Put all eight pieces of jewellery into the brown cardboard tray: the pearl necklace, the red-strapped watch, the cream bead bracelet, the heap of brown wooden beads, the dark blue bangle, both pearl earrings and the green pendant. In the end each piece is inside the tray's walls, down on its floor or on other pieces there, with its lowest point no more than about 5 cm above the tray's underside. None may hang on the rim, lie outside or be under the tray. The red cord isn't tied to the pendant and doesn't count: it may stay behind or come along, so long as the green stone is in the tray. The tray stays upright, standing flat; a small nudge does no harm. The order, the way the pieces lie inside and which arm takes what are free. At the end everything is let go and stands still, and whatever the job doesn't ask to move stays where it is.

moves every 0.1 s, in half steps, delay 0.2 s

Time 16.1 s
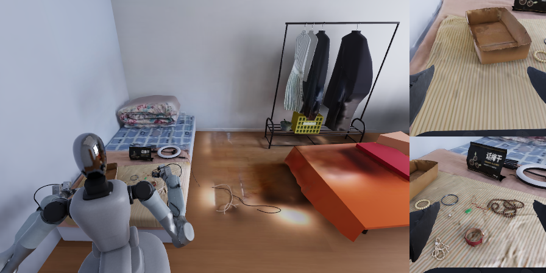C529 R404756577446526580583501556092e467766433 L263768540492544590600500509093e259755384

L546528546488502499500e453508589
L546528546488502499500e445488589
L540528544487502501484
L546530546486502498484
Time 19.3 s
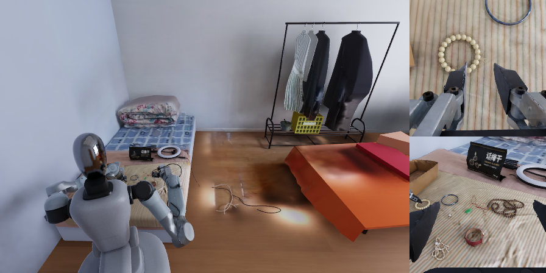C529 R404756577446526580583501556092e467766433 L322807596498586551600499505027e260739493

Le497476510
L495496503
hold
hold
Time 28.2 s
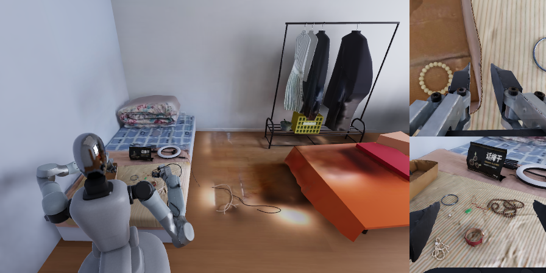C529 R404756577446526580583501556092e467766433 L299792609495586550599499510021e254705497

L569504513502512499500e532488525
L567514512502514499500e532492525
L559520512501512502500
L561524512502512501500
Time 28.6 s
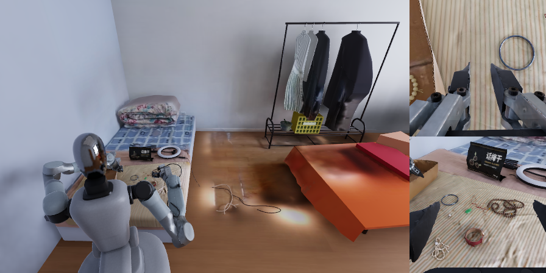C529 R404756577446526580583501556092e467766433 L314792611501585552600499501021e260704502

L562534509500512500505
L554542508500512500505
L551540510502512501500
L528528505
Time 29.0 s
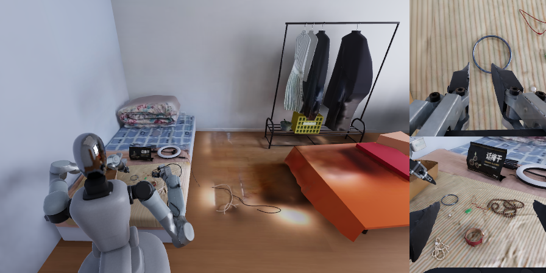C529 R404756577446526580583501556092e467766433 L327797614505585553600499491023e267706506

L524522504500504500500
L525520507
L526524503500504500500
L520520501e516500509
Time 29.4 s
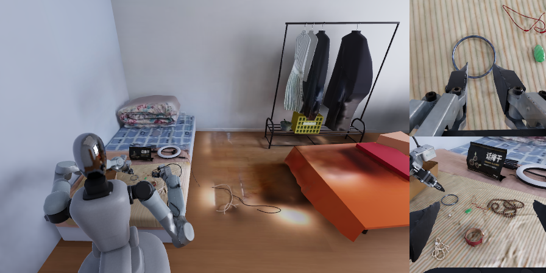C529 R404756577446526580583501556092e467766433 L334802615508584553599500486025e272709509

L512516501500502500500e513498506
L512510503
L509508505500502500500
L512512503500504500500
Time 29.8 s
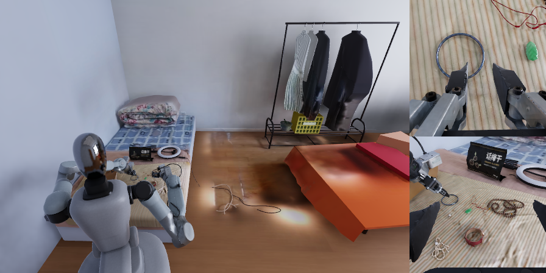C529 R404756577446526580583501556092e467766433 L339805616509584553599500484025e276710511

L510512501
L508512500
L506508500
L502506501
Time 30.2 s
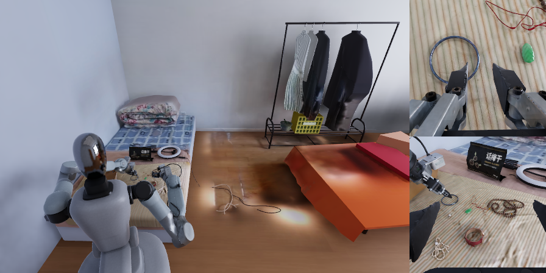C529 R404756577446526580583501556092e467766433 L341807617510584553598500482025e277711511

hold
hold
L501504498
L501504498
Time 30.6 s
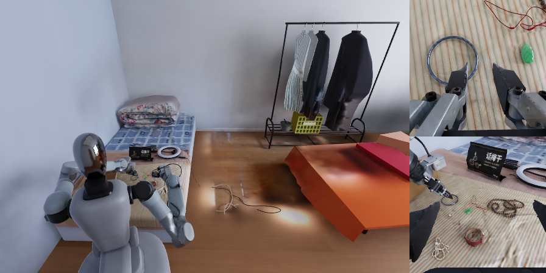C529 R404756577446526580583501556092e467766433 L341807617510584553598500482025e278711512

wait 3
L499510504
L500520508496500501500
L497528510
L496524514496500501500
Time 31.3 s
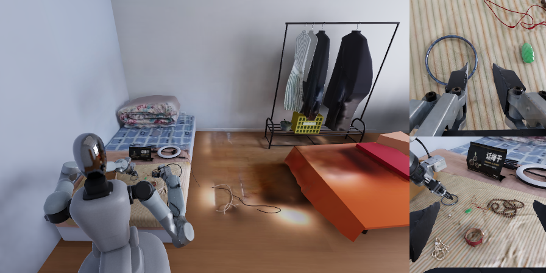C529 R404756577446526580583501556092e467766433 L342809617510585552598500482025e279712512

L494526513
L496524515496498501500
L498526514
L498522516
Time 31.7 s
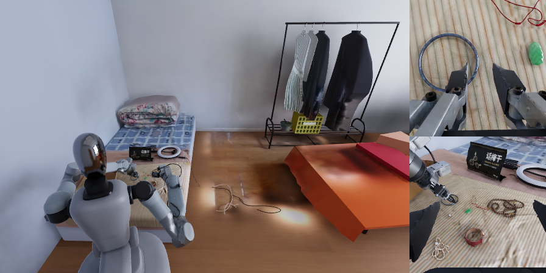C529 R404756577446526580583501556092e467766433 L342814619510586550598499481025e283715513

L495514511500500500490
L495506505500500500490
L497504503499500502485
L499506502499500502489
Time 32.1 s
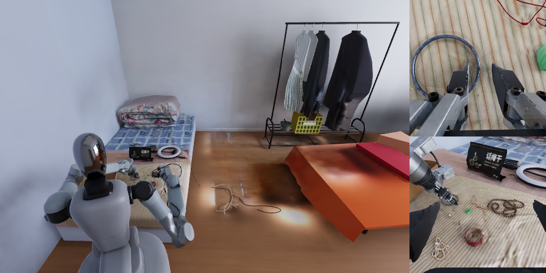C529 R404756577446526580583501556092e467766433 L342818621510587549598499481018e287718514

L499504502501498498487
L496502501500498500493
L496502499
hold
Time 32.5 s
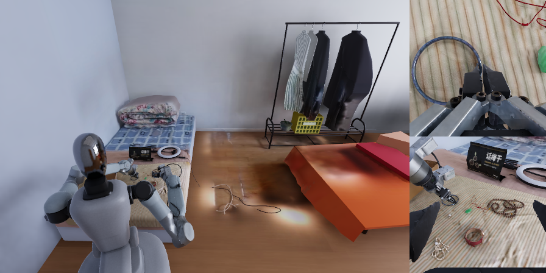C529 R404756577446526580583501556092e467766433 L342818622510587549598499481004e287720514

hold
L498490499
L498480499
L499462502
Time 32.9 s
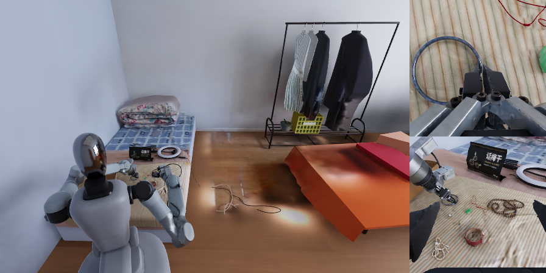C529 R404756577446526580583501556092e467766433 L342818622509587549598500482004e287720514

L501448504
L503464503
L501486502
hold
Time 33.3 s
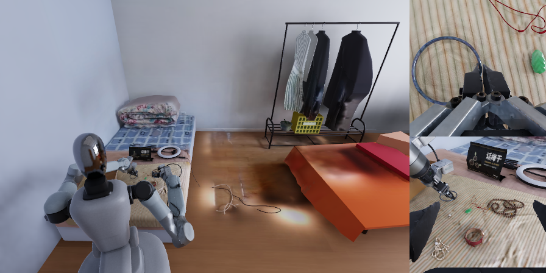C529 R404756577446526580583501556092e467766433 L342812622509587549598500482004e285717514

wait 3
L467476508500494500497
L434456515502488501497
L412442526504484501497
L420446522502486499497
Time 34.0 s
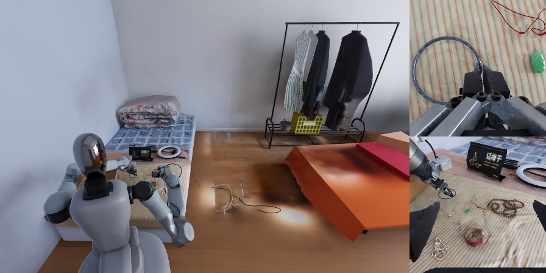C529 R404756577446526580583501556092e467766433 L338809622508587549599500485004e283715513

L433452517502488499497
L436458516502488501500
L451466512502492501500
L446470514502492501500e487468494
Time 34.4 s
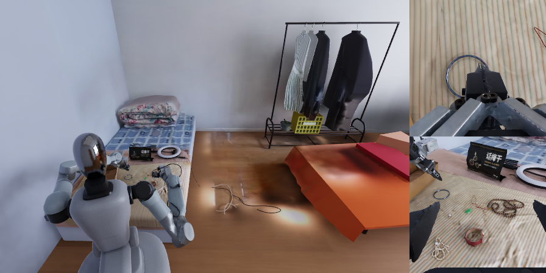C529 R404756577446526580583501556092e467766433 L321799626503586551600500495000e276710511

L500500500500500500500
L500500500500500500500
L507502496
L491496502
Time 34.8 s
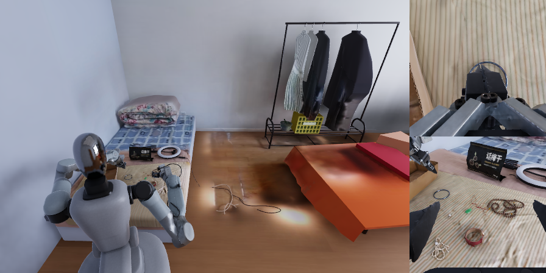C529 R404756577446526580583501556092e467766433 L315796627501586551600500498000e274706510

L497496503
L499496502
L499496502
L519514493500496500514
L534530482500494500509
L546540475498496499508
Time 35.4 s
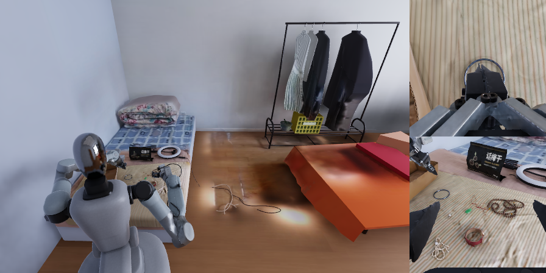C529 R404756577446526580583501556092e467766433 L315796627501586551600499499001e274707510

L531524484
L522516489498498499518
L519518491500498500517
L524522488498498499512
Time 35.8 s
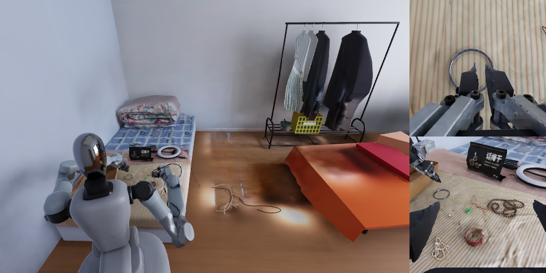C529 R404756577446526580583501556092e467766433 L321801624499586551600499503013e276710511

L520518489e511498505
L517512492e509496505
L510510494
L512510495
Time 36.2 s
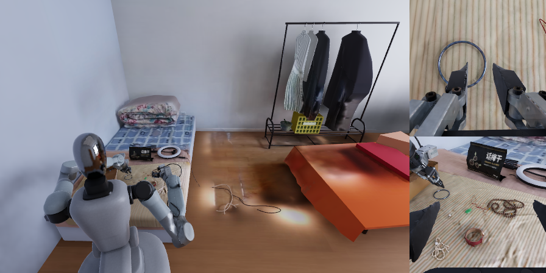C529 R404756577446526580583501556092e467766433 L324805622499587550600499504025e278711512

L515512492
L513514491499498502500
L508510494
L507506496
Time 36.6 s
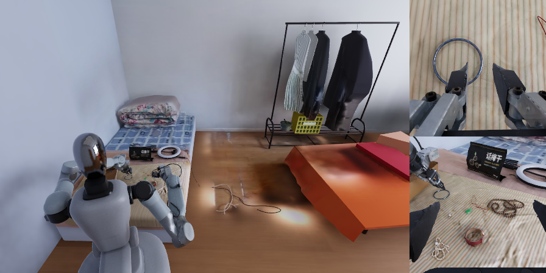C529 R404756577446526580583501556092e467766433 L326806621498587550600499504025e279711512

L502502499
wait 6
L499506502
L499512504
L499512504
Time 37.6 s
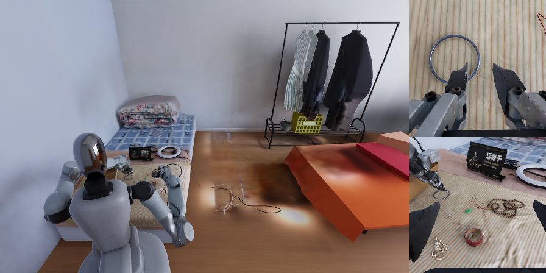C529 R404756577446526580583501556092e467766433 L327807621498587550600500505025e280712512

L498510506
L500510508
L498508506
L499510504
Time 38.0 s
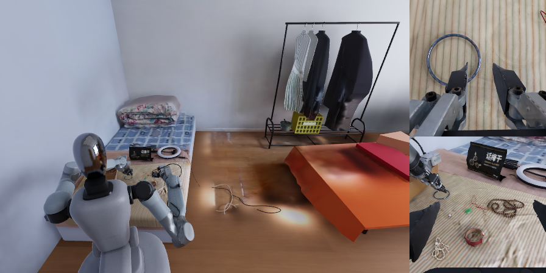C529 R404756577446526580583501556092e467766433 L327810622498587550600500505025e281713513

L498512506
L501510504
L498508506
L498510508
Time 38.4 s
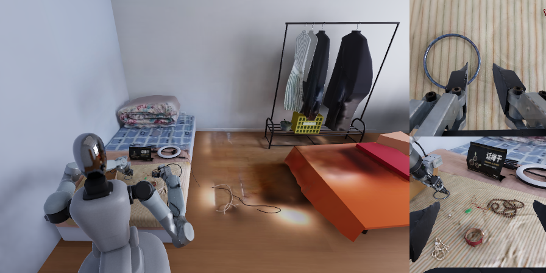C529 R404756577446526580583501556092e467766433 L327812622498587550600500505025e282715513

L498510506
L498510506
L500510508
L498510506
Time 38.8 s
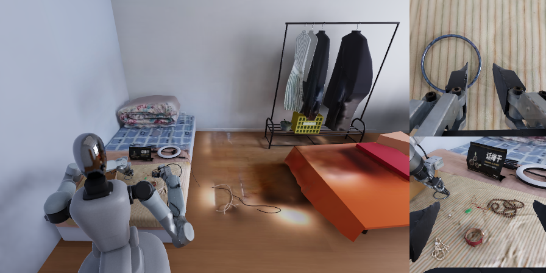C529 R404756577446526580583501556092e467766433 L327814623498587550600500505025e283716513

L498510506
L498510508
L498510506
L497506503
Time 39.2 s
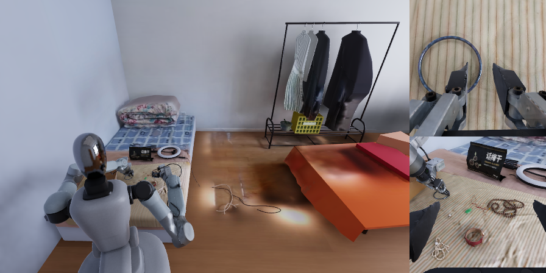C529 R404756577446526580583501556092e467766433 L327816625498587550600500505025e285717514

L498506501
L502506501
L502506501
L499504502
